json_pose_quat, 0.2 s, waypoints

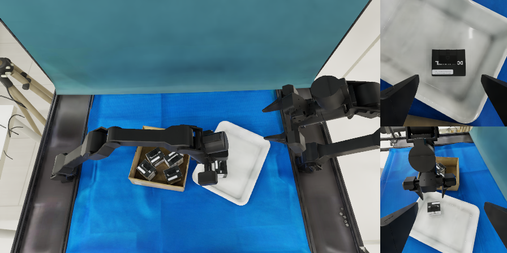R 30 -235 322, 10 78 -62, 99 -13 -1, 86. L -11 -96 102, -2 -44 -90, -100 3 1, 79. Camera -280 -5 940, 45 -1 -89, -4 -100 -1
{"right": {"position": [0.030, -0.235, 0.322], "rotation": [0.289, -0.678, -0.593, -0.324], "gripper": 0.086}, "left": {"position": [-0.011, -0.096, 0.102], "rotation": [0.162, 0.680, -0.698, 0.154], "gripper": 0.079}}

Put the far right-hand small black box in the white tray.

{"right": {"rotation": [0.288, -0.677, -0.595, -0.323]}, "left": {"position": [-0.010, -0.074, 0.142], "rotation": [0.165, 0.679, -0.698, 0.157], "gripper": 0.080}}
